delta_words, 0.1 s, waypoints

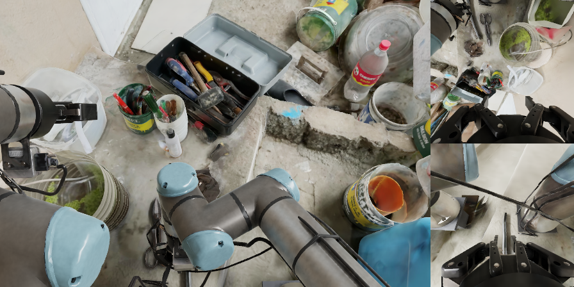R -50 866 42, 3 89 -45, -100 0 -6, 34. L -265 543 289, -2 88 48, -100 0 -3, 88. Camera 1112, 2 92 39, 100 -2 0

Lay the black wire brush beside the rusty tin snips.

R up 4 away 1 tipaway 0 open 1
